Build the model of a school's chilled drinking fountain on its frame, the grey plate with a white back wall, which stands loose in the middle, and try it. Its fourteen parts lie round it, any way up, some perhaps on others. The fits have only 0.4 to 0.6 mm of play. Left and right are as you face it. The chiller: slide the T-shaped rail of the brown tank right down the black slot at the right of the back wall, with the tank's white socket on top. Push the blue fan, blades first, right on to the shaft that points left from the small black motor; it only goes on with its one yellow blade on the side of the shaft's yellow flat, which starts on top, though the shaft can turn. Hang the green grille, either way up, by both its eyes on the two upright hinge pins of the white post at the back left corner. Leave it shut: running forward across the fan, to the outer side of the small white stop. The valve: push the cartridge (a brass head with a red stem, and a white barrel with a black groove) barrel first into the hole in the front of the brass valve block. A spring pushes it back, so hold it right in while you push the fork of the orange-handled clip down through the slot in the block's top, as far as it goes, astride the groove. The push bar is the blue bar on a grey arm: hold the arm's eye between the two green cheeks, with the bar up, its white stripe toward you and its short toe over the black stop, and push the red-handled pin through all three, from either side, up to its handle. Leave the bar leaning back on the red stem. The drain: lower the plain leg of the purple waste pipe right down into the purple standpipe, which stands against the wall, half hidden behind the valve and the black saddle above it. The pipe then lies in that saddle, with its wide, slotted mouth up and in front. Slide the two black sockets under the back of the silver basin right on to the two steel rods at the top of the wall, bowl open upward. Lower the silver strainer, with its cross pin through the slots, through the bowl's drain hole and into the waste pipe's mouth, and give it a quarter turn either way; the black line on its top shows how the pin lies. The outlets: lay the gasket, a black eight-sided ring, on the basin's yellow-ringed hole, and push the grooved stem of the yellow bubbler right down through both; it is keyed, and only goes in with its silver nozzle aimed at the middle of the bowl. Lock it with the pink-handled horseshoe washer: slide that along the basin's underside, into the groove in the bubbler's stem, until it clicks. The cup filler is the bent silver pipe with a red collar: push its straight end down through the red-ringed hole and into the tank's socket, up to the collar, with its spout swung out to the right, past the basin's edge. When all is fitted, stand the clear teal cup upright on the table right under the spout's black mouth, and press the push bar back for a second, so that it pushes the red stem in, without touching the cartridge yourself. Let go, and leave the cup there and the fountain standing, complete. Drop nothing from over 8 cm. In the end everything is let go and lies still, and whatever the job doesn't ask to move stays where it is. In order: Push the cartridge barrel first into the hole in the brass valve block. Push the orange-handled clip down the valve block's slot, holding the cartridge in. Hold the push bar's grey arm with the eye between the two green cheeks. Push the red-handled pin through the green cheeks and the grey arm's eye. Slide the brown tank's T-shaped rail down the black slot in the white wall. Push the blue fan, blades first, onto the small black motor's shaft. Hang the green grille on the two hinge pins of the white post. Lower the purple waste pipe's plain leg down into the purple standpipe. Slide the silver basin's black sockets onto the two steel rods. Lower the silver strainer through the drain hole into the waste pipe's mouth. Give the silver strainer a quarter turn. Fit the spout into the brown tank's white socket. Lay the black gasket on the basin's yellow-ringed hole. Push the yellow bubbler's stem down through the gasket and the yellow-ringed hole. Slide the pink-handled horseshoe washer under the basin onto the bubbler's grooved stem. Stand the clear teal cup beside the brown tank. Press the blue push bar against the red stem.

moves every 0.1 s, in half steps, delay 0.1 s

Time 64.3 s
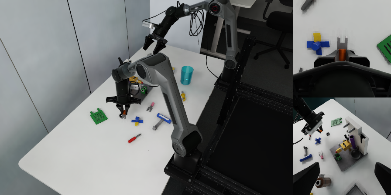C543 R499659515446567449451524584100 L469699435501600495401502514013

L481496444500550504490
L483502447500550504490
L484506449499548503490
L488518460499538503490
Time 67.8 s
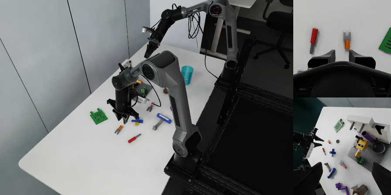C543 R495658498451568445498562578087 L470692419494600498418496557028

R472508428462550455490 L617414471515510503500
R471514427461550453486 L617426471518510503500
R471518427461550453490 L616434469519512505500
R469520423462550455487 L603446474521512504500
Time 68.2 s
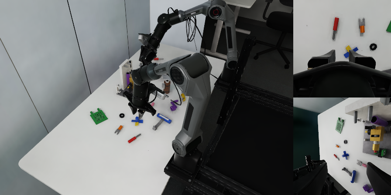C543 R491659486454568443536573558069 L488678415490599508423487562028

R470522420464550454491 L594454478520512502500
R467524415464550454486 L572464488519510501500
R467526412462552455490 L556472497515508498500
R466530411464552454486 L533482501510504497500
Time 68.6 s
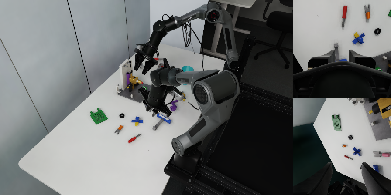C543 R487663472456569442567568530051 L502671411487597520429477566028

R465534409463552452490 L519492501
R464536410464550454487 L512496500
R465538412466548457491 L509498499
R461546409467548459495 L509498499
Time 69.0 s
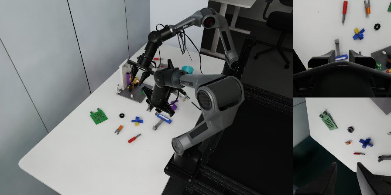C543 R482670456459569441587549497033 L504669412487597523430475567028

R458550404467548459500 L509498499
R452562398466548457500 L507498500
R450570395466548457500
R451576404469542463500
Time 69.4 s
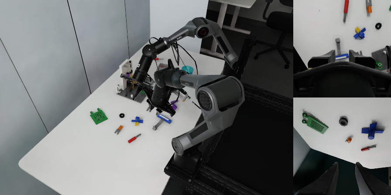C543 R475680440459569440591525467031 L505669411489597523429476566028

R454576413473536470500
R461568433480528477500
R467558447485522483500
R475540466490514492500
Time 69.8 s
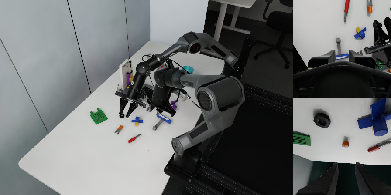C543 R468694427460568439586504449031 L505669411489597523429476566028

R483528480495508496500
R489514490
R493502495
R496496498
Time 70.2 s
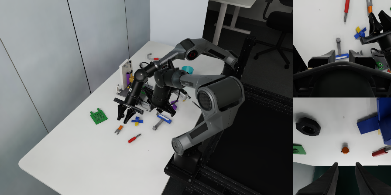C543 R466699423460568438583499445031 L505669411489597523429477566028

R498494497
R499496498
R499496498
hold
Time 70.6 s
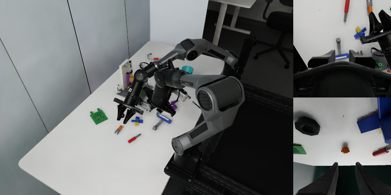C543 R466699423459567438583499444031 L505669411489597523429477566028

hold
hold
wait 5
R494512494
R490524492
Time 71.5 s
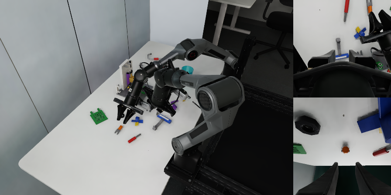C543 R465699423459567439583500444031 L505669412489597523429476566028

R489532490
R496536493
R499536494
R499532494
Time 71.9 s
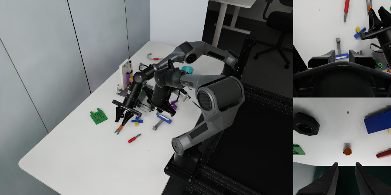C543 R463701421458567438583500444031 L505669412489597523429476566028

R499530494
R500526496
R500526496
R499528494
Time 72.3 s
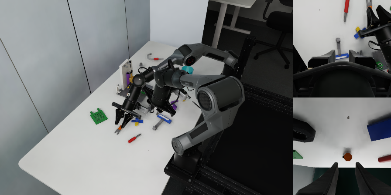C543 R463704420458567438583500444031 L505669412489597523429476566028

R500526496
R503522498
R504518500
R503514501500500500470
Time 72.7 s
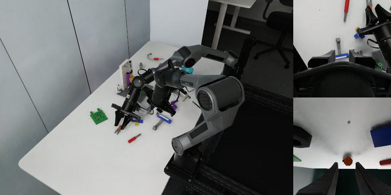C543 R462705420458567439583500444031 L505669412489597523429476566028

R503514501500500500470
R503514501499500498485
R504514500501500497488
R507512500501498497488
